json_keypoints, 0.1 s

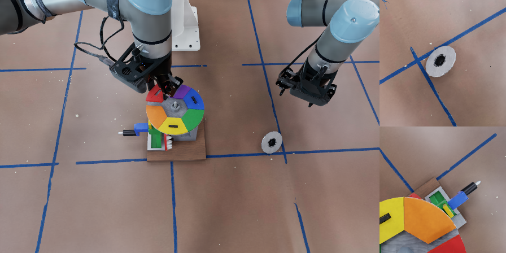R 491 -38 250, 0 -1 -100, -62 -78 1, 47. L 492 376 178, -1 4 -100, -52 -85 -3, 88. Camera 863 -5 804, -43 7 -90, 7 100 4
{"right": {"points": [491.5, -37.0, 370.0, 512.3, -11.3, 249.9, 470.5, -64.1, 250.2]}, "left": {"points": [493.4, 370.8, 298.3, 463.8, 330.2, 176.8, 519.8, 421.9, 180.0]}}

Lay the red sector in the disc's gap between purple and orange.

{"right": {"points": [492.3, -39.1, 369.4, 500.3, -28.7, 249.3, 482.9, -50.9, 249.5]}, "left": {"points": [493.5, 370.6, 298.4, 463.9, 330.1, 176.9, 519.9, 421.7, 180.1]}}
